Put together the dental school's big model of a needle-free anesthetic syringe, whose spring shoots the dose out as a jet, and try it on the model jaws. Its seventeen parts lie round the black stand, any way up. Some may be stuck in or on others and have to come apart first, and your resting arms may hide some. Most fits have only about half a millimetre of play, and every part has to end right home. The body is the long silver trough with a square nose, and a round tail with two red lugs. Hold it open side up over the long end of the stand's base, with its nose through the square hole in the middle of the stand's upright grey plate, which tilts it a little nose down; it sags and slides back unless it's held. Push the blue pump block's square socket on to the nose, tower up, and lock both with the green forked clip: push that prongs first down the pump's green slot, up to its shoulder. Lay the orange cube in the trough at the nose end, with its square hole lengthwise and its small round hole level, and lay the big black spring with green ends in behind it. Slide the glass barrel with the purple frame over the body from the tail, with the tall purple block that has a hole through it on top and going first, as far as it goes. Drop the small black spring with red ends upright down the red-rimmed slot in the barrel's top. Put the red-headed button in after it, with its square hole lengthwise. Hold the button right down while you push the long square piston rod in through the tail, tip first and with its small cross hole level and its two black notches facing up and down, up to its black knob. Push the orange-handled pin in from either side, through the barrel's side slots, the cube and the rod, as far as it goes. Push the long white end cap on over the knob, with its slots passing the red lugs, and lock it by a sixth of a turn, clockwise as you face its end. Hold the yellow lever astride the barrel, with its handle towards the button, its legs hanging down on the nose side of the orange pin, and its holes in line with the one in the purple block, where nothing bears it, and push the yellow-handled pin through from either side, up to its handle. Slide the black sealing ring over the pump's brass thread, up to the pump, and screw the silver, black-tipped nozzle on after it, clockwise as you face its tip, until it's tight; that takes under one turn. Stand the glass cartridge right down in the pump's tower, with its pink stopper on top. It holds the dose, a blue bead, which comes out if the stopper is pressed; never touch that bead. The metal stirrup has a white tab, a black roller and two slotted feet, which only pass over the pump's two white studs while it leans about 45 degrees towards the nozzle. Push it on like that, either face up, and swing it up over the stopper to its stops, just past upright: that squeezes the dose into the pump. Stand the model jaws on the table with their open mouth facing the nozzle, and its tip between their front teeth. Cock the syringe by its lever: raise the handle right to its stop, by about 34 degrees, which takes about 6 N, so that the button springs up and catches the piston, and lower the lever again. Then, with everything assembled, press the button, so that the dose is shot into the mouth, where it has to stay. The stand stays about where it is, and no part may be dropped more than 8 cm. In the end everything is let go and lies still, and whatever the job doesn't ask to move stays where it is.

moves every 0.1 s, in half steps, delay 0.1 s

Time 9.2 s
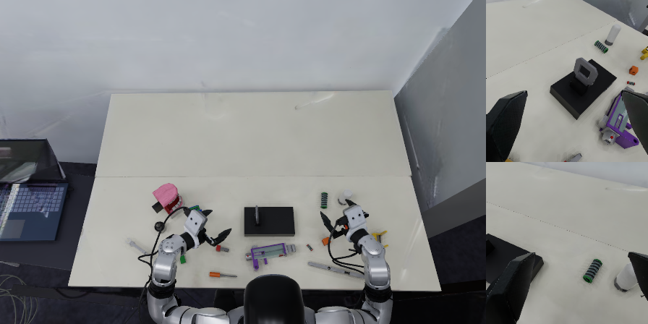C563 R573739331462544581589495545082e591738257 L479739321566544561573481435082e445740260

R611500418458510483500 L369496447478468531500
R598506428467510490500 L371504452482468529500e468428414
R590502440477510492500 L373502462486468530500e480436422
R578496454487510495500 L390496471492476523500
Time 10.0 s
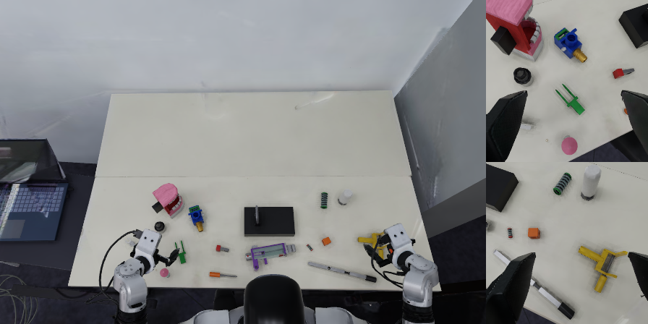C563 R599742310472572563592500540082e599720243 L442743305530572563592495462082e438723240

R518488497 L450488491499492509500
R512490502 L470488495502494506500
R510490502 L484492498502496506500
R510492502 L492494501
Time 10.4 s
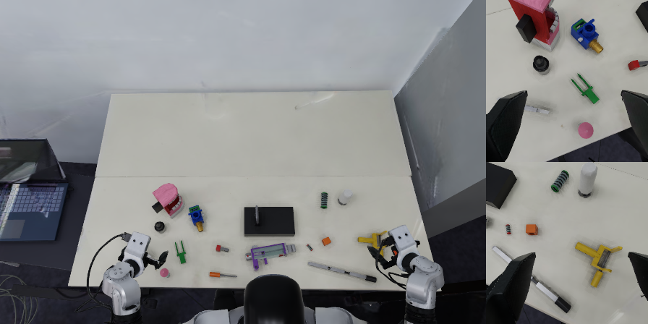C563 R600742309473572563592500540082e599719242 L437742304525573563594498465082e438722239

R510492502 L494496500
R507494501 L493496499
R504496500 L493496499
L494496500
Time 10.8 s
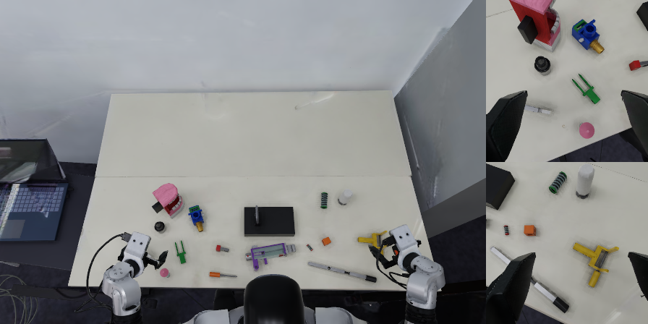C563 R601741309474572564592499539082e599719242 L437742304524573564594499465082e438722239

L496498500
hold
hold
hold
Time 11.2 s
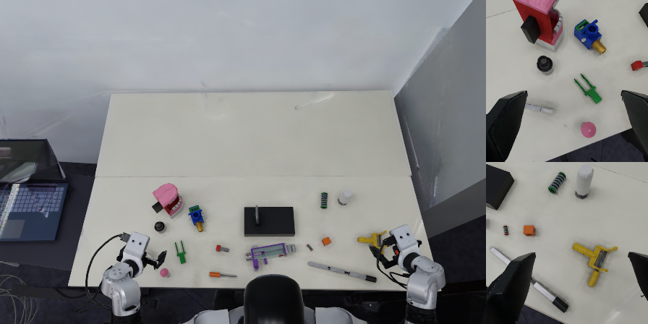C563 R601741309474572564592499539082e599719243 L436741304524573564594499466082e438721239

hold
R478496505499490509500 L522494506500510489500
R455492511500480520500 L546488511500518480500
R441490514497474529500 L560486514501526471500
R437494511497472534500 L561488511499528468500
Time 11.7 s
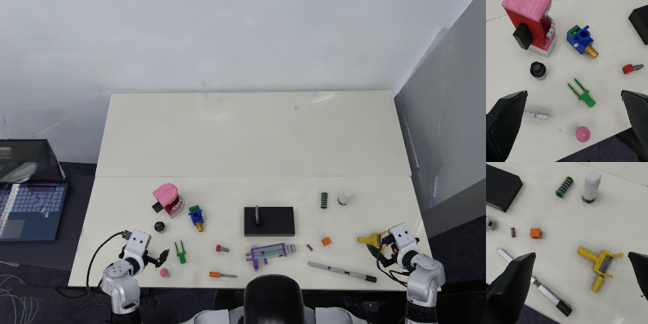C563 R596739311464570562588505546082e599718245 L441739306534570562591492459082e438721241

R444494511497472534500 L554488510499528468500
R445494508497472534500 L551488509499528468500
R447492509498470531500 L549488508499530468500
R447494509498470531500 L547488508500530470500
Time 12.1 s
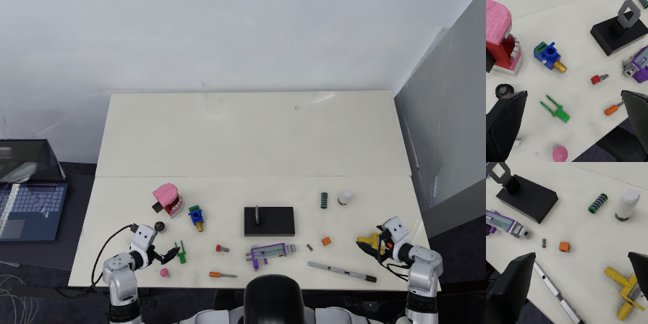C563 R587738313442562553577521560082e599718249 L450737307556562555580476445082e437720244

R447492509498472531500 L547488508500528470500
R448492507497476529500 L546488507499524472500
R457494505497482523500 L537490506499520477500
R463496505499486518500e501488513 L532492504499516483500
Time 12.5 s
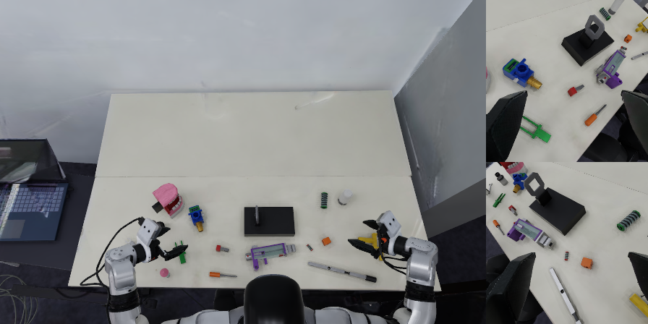C563 R580736315427552544564532569082e600717253 L457735309572553545567465434082e437718248

R467496505499488513500e499486509 L528494504500512485500
R472494505501490513500 L525492502502510488500
R474492506501492513500 L523490503502508488500e500486504
R476492506500494511500 L521490504501508491500e500484504
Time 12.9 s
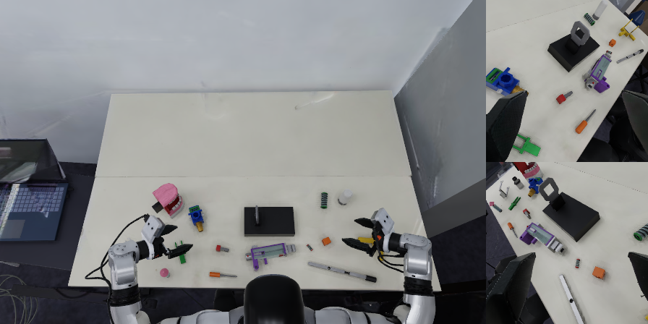C563 R575736316421548539558536573082e600716255 L460735310578548541561461431082e437718250

R478492505500494511500 L519490505502508490500
R478494505499494509500 L518490507502508490500
R482494503499496509500 L515492505503506492500
R486496502500498506500 L512492502502504495500
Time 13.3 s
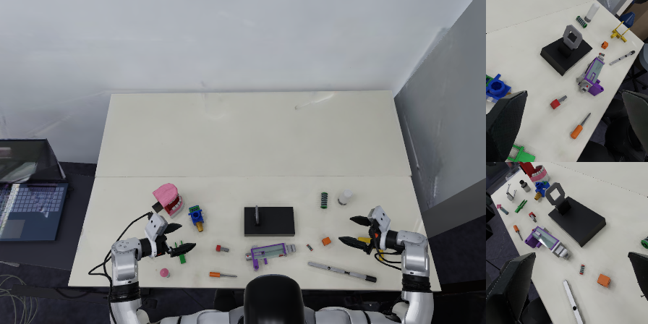C563 R573736316419545537555538575082e599716257 L463734310581545538557459429082e437716251

R490496502 L507494501
R494494500 L505494502
R493494499 L504494500
R491494499 L504492500
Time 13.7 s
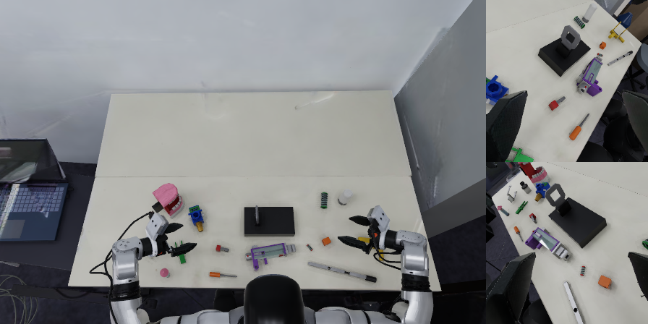C563 R573736317419545537555538574082e599717257 L463734310581545537556458429082e437716251

R492494501 L503494501
R494496502 L503496501
R496496502
R498500501e502492499
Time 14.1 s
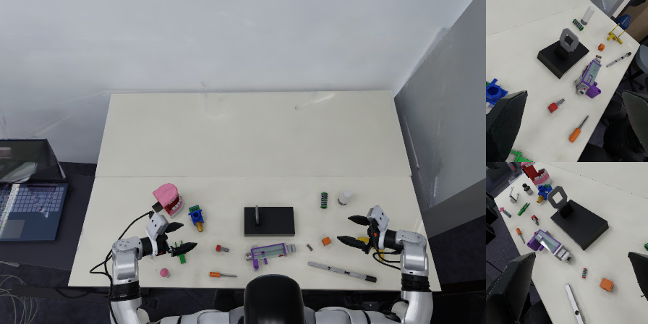C563 R572735317418544537554538575082e599716257 L464733310582543538555458428082e437716251

hold
hold
hold
hold
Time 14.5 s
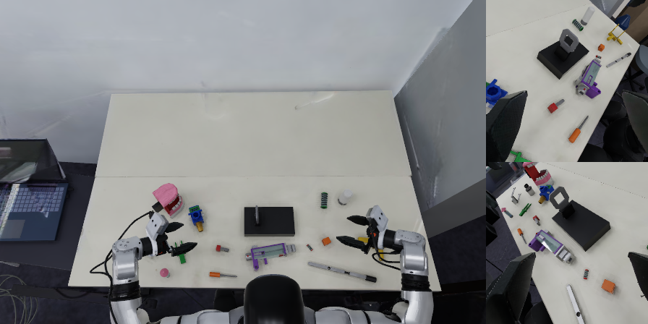C563 R571735317418543536553539575082e599716257 L464733311582543538555458428082e437716251

hold
R490514498503492497460
R479528496506486493460
R463548494512472486474
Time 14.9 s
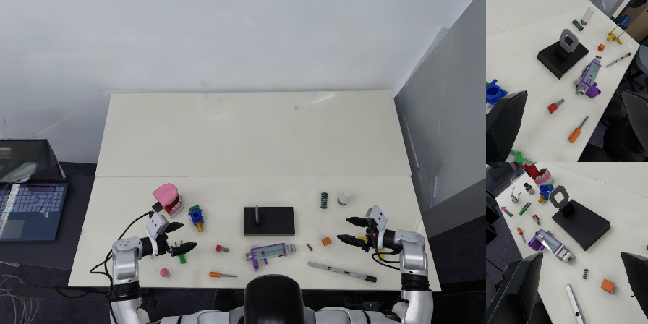C563 R570737316417543535551538577049e599717258 L464733311582543538555458428082e437716251

R451564492516462480492
R443576489521446474500
R439586484524436468500
R438590483525432466500
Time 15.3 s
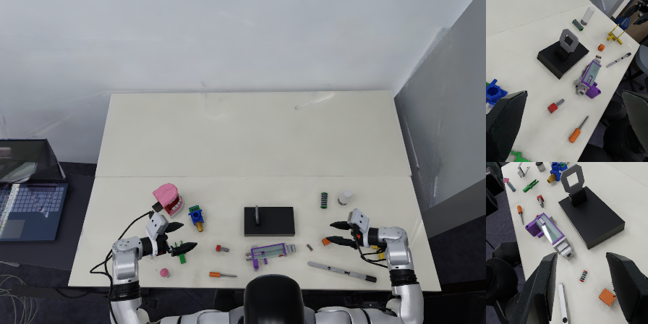C563 R560747316415550517531521593042e597723262 L464733311582543538555458428082e437716251

R438596481525434466500
R442594481522442469500
R445592482519448473500e477526538
R453578487515460479500e481516532
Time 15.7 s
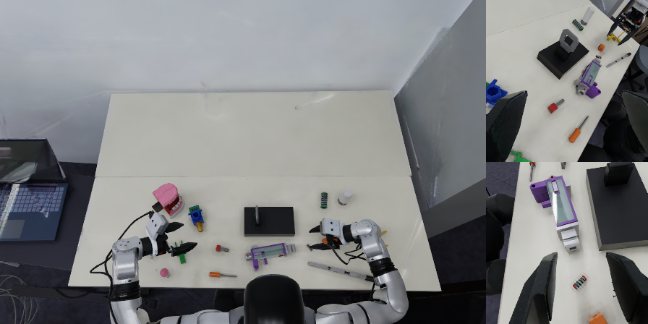C563 R549762313422562495498506600042e594729269 L464733311582543538555458428082e437716251

R460570487510468483500
R467554488508478488500
R475540493507482491500
R486522497506490493500
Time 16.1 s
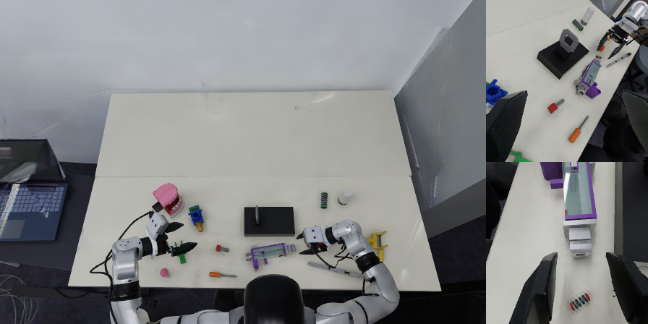C563 R543773311428569487484502599041e591732272 L464733311582543538555458428082e437716251

R492508501504494498500
R496502502
R496500502
R494500500
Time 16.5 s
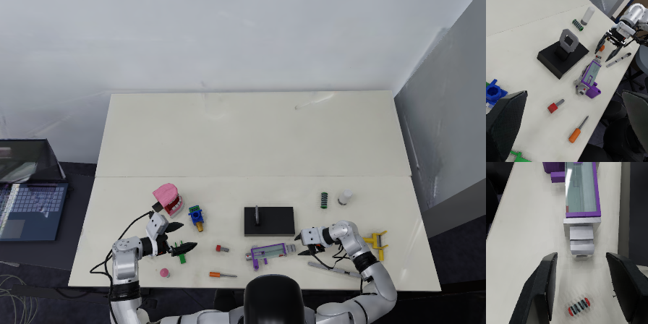C563 R543774311429569487483501599041e590733273 L464733311582543538555458428082e437716251

R496498500
R496498500
hold
hold
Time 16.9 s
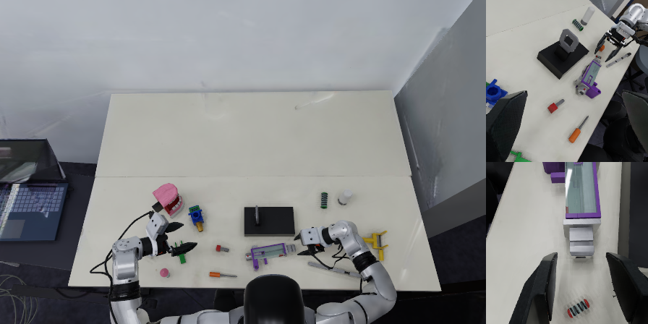C563 R543774311429569487482500598041e590733273 L464733311582543538555458428082e437716251

hold
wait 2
R491514499501500497500
R483524501
R485524500
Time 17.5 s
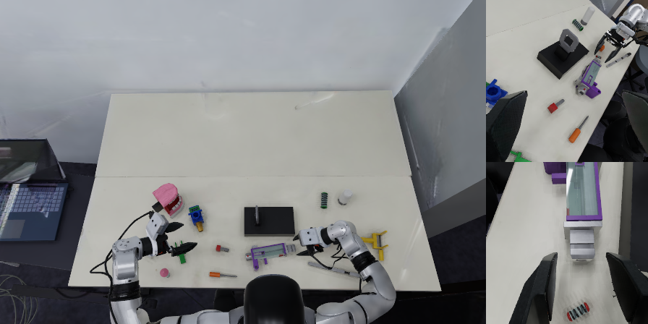C563 R541775311430570487481500598041e589734274 L464733311582543538555458428082e437716251

R489522500
R492522501
R491522499
R497516499
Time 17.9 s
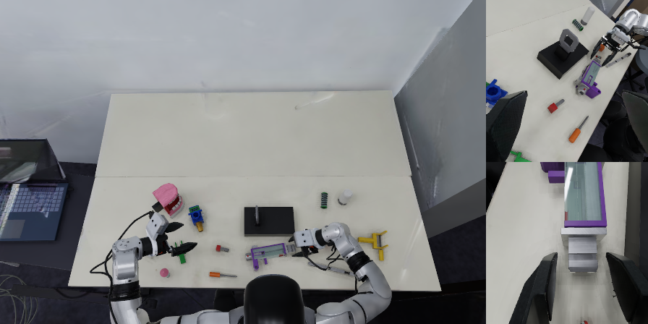C563 R538779311430570487481500598041e588736274 L464733311582543538555458428082e437716251

R497512499
R495514498
R493518499
R495518498
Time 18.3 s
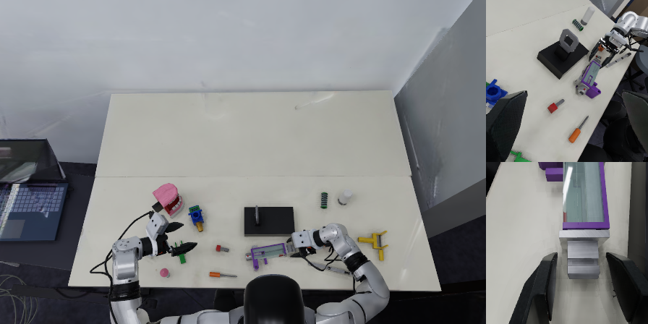C563 R537781311430570487481499598041e587737274 L464733311582543538555458428082e437716251

R499514498
R501508497
R501504497
R501504497
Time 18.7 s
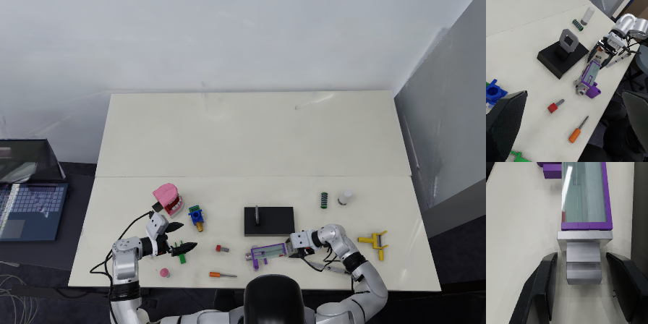C563 R537782311430570487482500598041e586738274 L464733311582543538555458428082e437716251

R501504497
R501504497
R501504497
hold
R500502500500500500460
R500500500500500500460
R500500500500500500473
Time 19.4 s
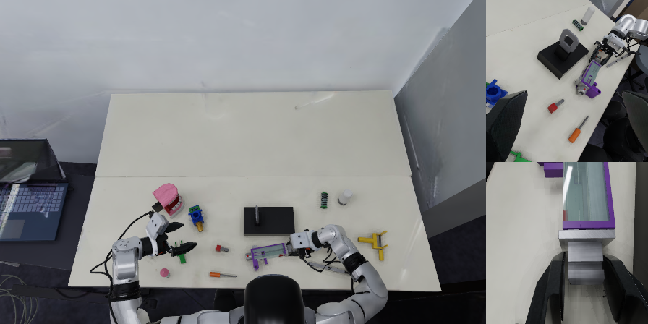C563 R537782311430570487482500598024e586738274 L464733311582543538555458428082e437716251

R500500500500500500477
R500500500500500500477
R500500500500500500477
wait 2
R500488500
R500476500
R500466500
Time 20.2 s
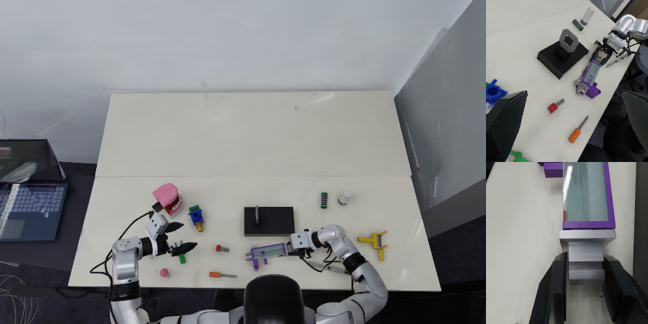C563 R537782310431571487482500598024e587737274 L464733311582543538555458428082e437716251

R497458503
R491464504502498506490
R490474507503498507490
R492482506502498506490
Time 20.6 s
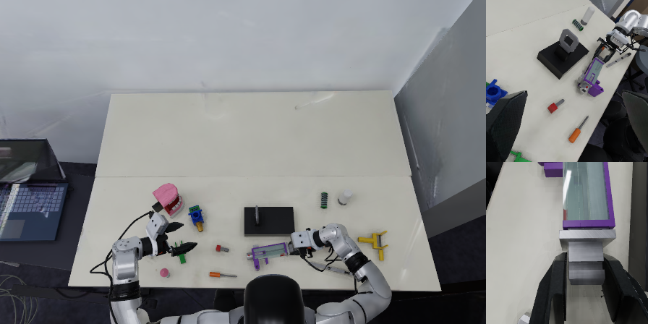C563 R538779310432572487482501598024e588736274 L464733311582543538555458428082e437716251

R493484505
R493484505
R492484506
R493488505
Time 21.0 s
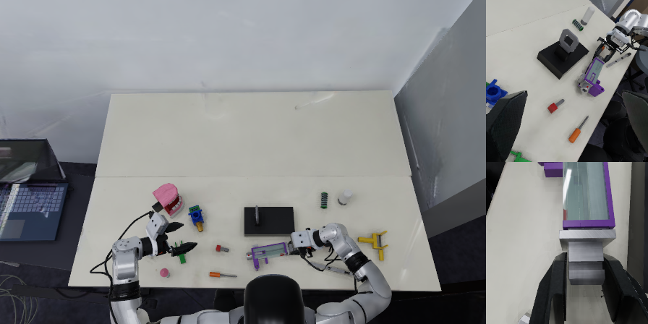C563 R537778311431571487482500598024e588735274 L464733311582543538555458428082e437716251

R497492503
hold
hold
hold
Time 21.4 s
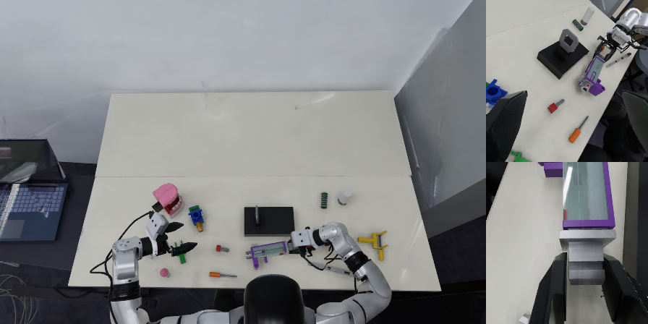C563 R537777311430571487482500598024e588735275 L464733311582543538555458428082e437716251

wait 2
R497486499496504502490 L513502501508502503470
R494474496491508504490 L526504504518506506470
R491458493482516508490 L544508501533512510482
R488448492476520510490 L551512498545514514500
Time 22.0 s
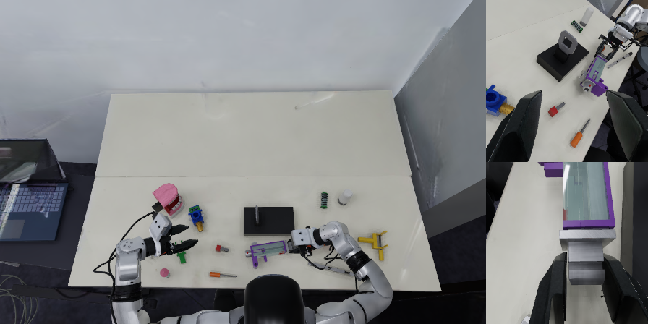C563 R536773310428569487486504599024e589734275 L468734311582541539554465423053e437720249

R487446490472522512490 L557518491559518521500
R487446490471524512490 L559518490569522525500
R489450489472522510490 L556520489577524528500
R490452491475520508490 L555522487580524531500
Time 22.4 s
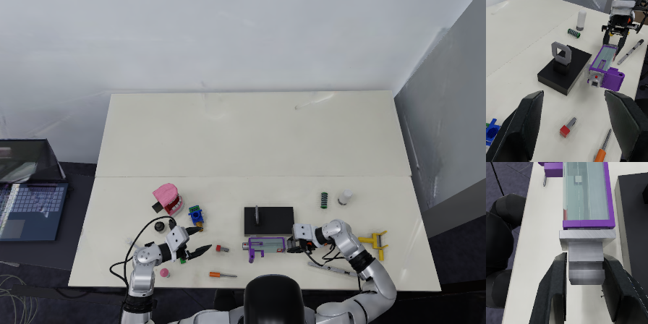C563 R534763309422561487498519598024e590731275 L478737309583534544546503411053e440731245

R491460493483514507490 L554528484579526534500
R494468496487512505490 L554530484578528535500
R497482499493506503490 L557532485576528535500
R500494500 L561534485576530535500
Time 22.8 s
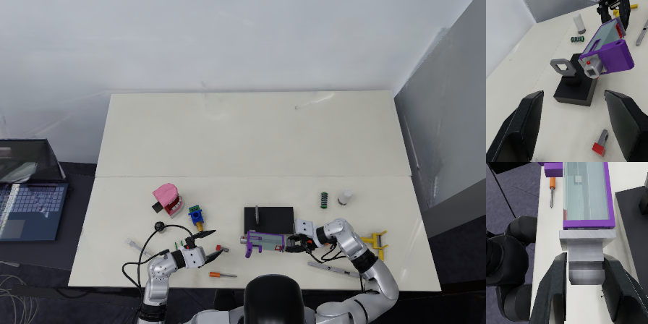C563 R533757308419558487504527596024e591730275 L486742308583528548530551419053e446742242

L564532488574530536500
L563534491569530534500
L561532491559528532500
L560530492553526528500
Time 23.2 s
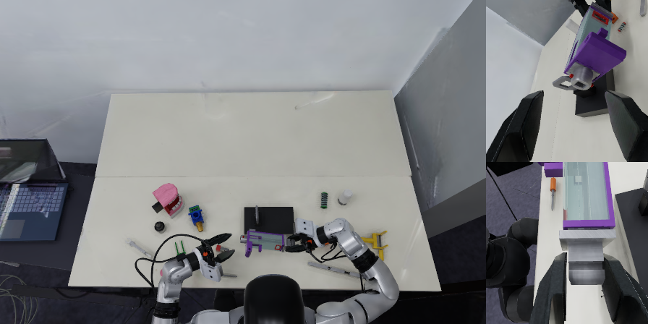C563 R533757308419558487504527596024e591730275 L496746307585524546505584446053e452749244

L554524494544522523500
L548522495536520519500
L540516496525516513500
L533512497519512509500
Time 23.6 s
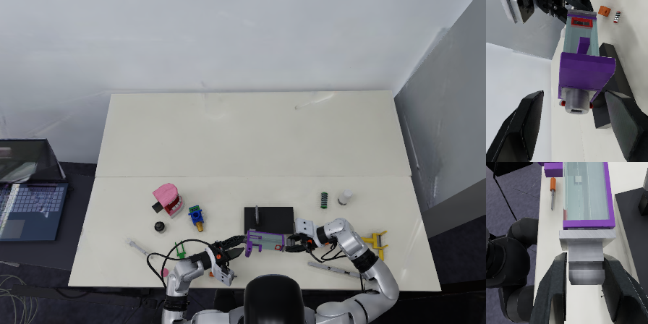C563 R533757308419558487504527596024e591730275 L503749308587524543490594468053e456753248

L524508494510508504500
L515506494505506502500
L509502492
L509500492
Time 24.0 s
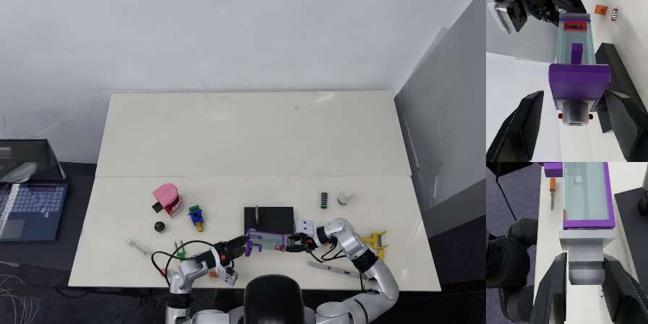C563 R533757308419557487504527596024e591730275 L505750308587524543487595473053e457754249

L509500492
L509500492
L508500494
L507500495
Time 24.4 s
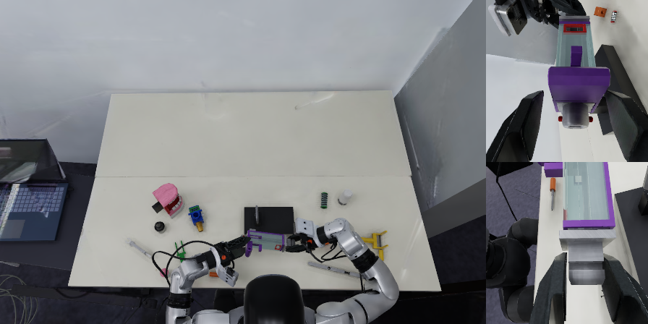C563 R533757308419557487504528596024e591730275 L506750308588524542487595473053e457754249

L503500497
hold
hold
hold
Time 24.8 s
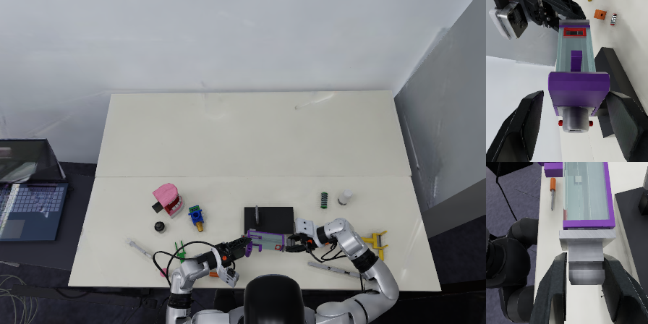C563 R533757308419557487504528596024e591730275 L506749307588524541487595473053e458755249

L511506506
L522510510501500502500
L517508510
L515508511
L515506511
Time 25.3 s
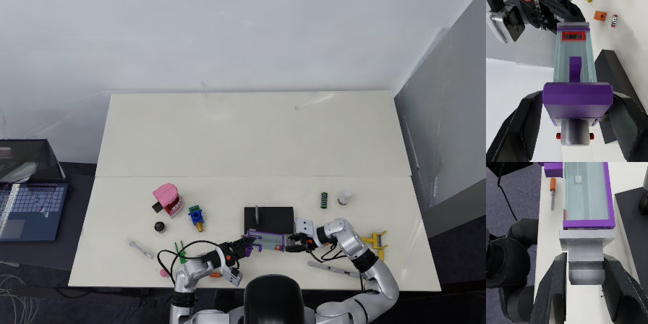C563 R533757308419557487504528596024e591730275 L509751308588524541486596474053e460756251

L518506512
L512506508
L510506509
L512504508
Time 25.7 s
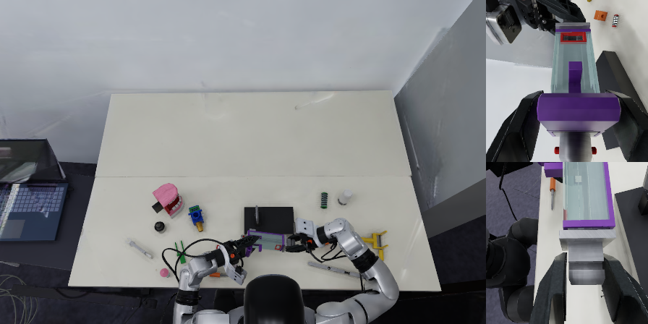C563 R533757308419558487504528596024e591730275 L512752310588524541486595474053e461757252

L515504509
L515504509
L510504509
L505502507
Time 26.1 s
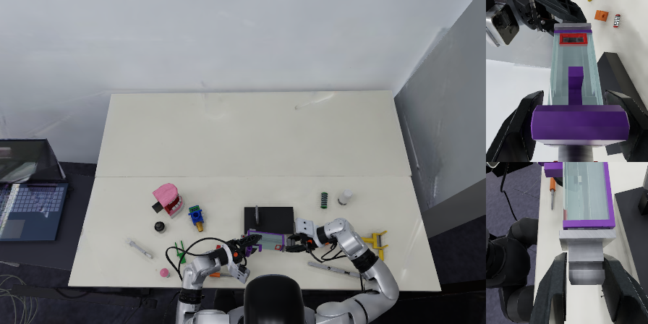C563 R533757308419558487504528596024e591730275 L514752311588524541486596474053e463757253

L502500504
hold
hold
hold
L501500502500500500460
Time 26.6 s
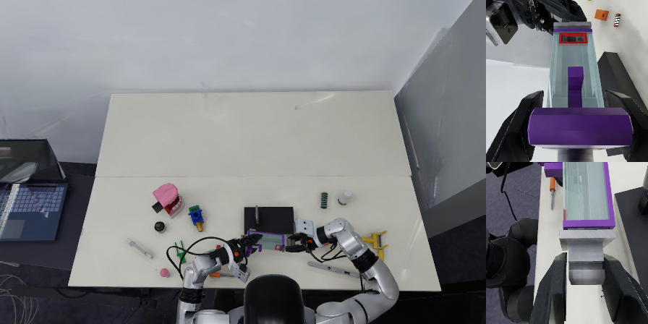C563 R533757308419558487504528596024e591730275 L514752311588524541486595474053e463758253

L501500502498498501460
L501502502498498501460
L500500500500500500460
L500500500500500500460
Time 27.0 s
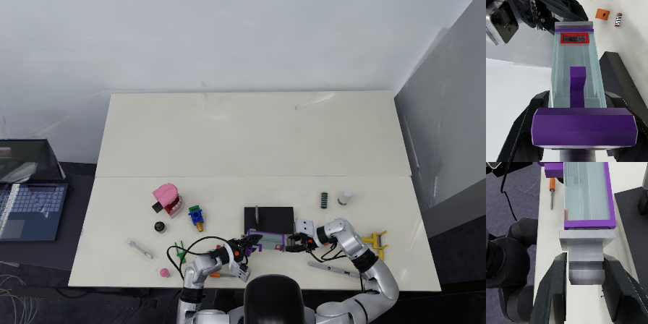C563 R533757308419558487505528596024e591730275 L514752311588524541486595473040e463757253

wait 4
L485498500
L470496502
L454494504
L448494507
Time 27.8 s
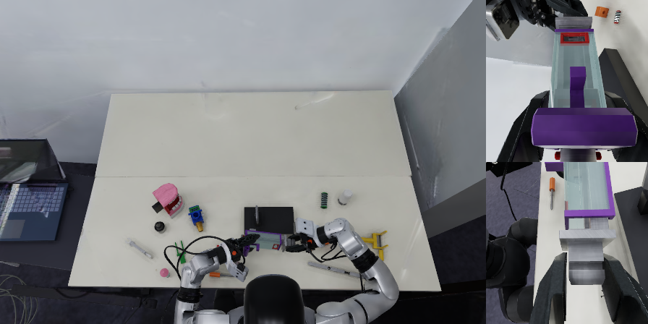C563 R533757308419558487505528596024e591730275 L510752312588525541486595473040e460756253

L444494506
L444492506
L444492506
L444492506
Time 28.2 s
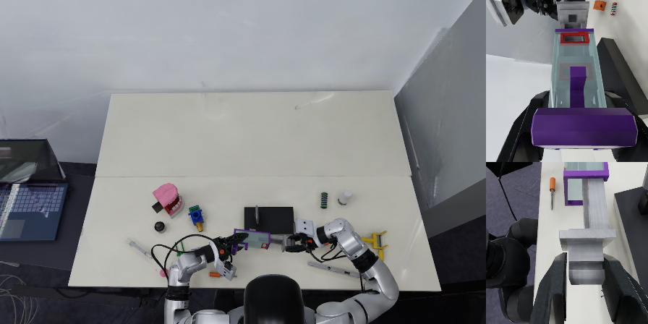C563 R533757308419557487504528596024e591730275 L502751312588524541486595473040e455752254

L442492507
L440490508
L439490509
R504500500 L437490509
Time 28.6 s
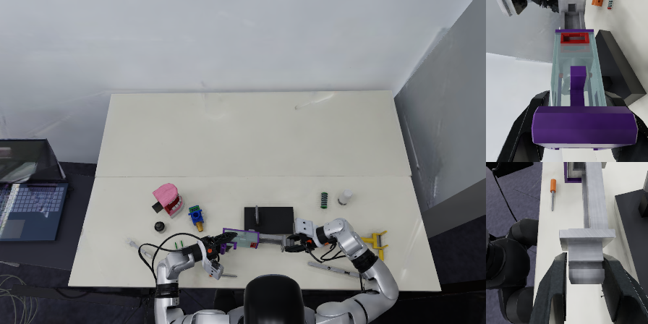C563 R532757308419557487504527596024e591730275 L494750312589524539486595474040e450748255

R505502502 L435490510
R507502501 L434490513
R507504501 L440490512500494500490
L454486509
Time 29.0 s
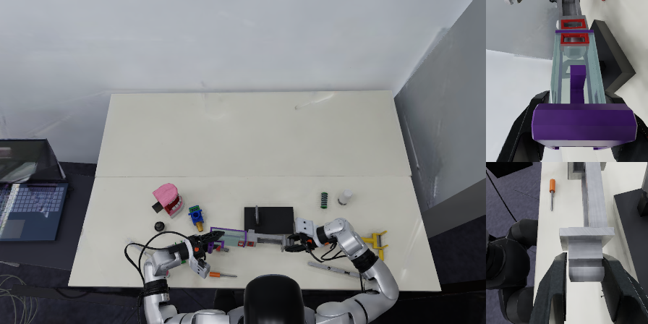C563 R533757308419557488505527596024e591730275 L484749313588526540484595473040e447744256

L472488505
L484490504
L494488502
L494488502
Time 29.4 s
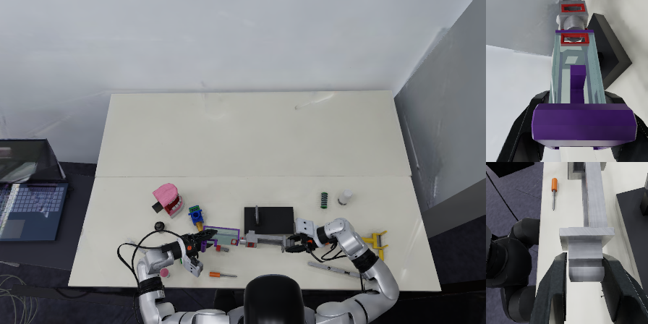C563 R533757308419557486504528596024e591730275 L481749314588526540486595472040e445742257

L494488502
L494488502
L495490504
L497494503
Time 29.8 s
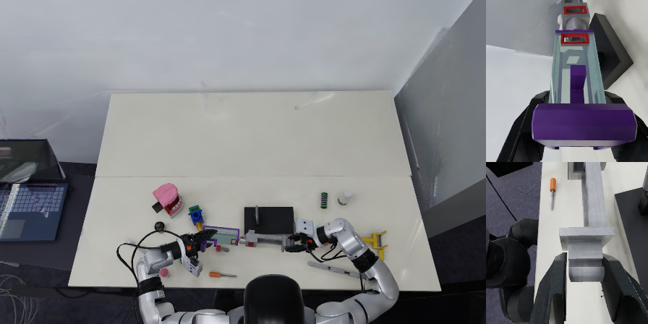C563 R533757308419557487504528596024e591730275 L481749314588525541486595472040e445742257

L498496501
hold
hold
hold
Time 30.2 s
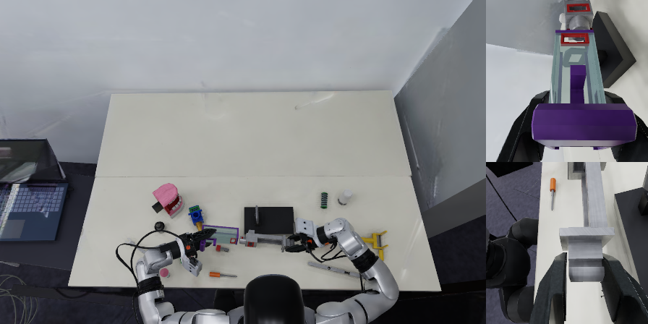C563 R533757308419557487504528596024e591729275 L480748314588524541486595473040e445742257

hold
R496464502503502501490 L516510496489498500490
R490430502 L531518491480498498490
R485396500504502505490 L557528487462496498490
R477380497505500511490 L578538478451498497490
R466350492510494519490 L600546464436502499490
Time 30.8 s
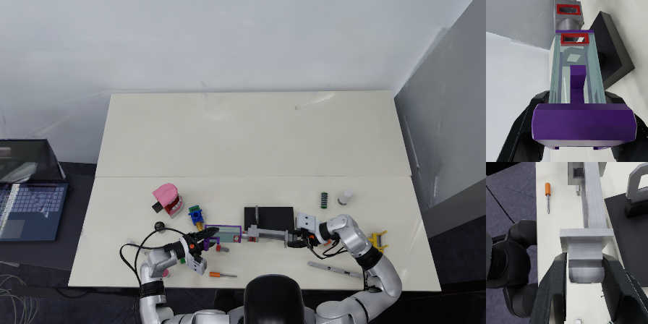C563 R535746312423563496515525596024e591722279 L485751315585529544494589455040e445743254

R460328487513488525490 L612542457429506497490
R466322475512484529490 L624526454427506487490
R494346485503496523490 L607518476424490484490
R512396512510504518490 L596540477418488491490
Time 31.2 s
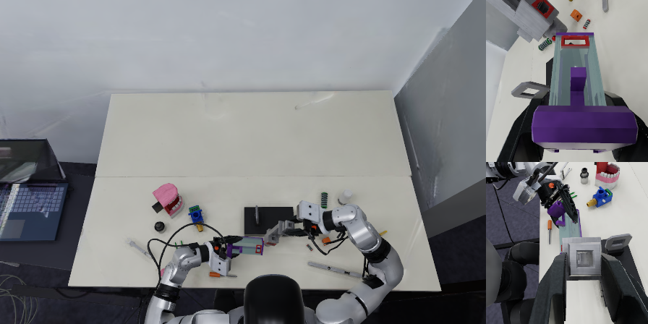C563 R529715310415553498505513599024e589713284 L504757308587542526495561421040e447745254

R525444548521518513490 L595554468415492495490
R520530552516518506490 L583566469422494496490
R507578547513514501490 L572574470428496498490
R497592534510510498490 L549574477444496500490
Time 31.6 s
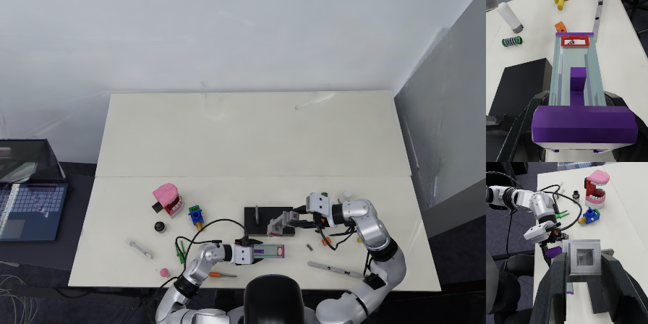C563 R531716317413549509513507599024e589713283 L519766304588546510501520402040e453749261

R491574525513506499490 L532572484454498500490
R493562525512506502490 L516558491474500500490
R495560524509504501490 L510542493489502500490
R498540516506502500490 L508520494
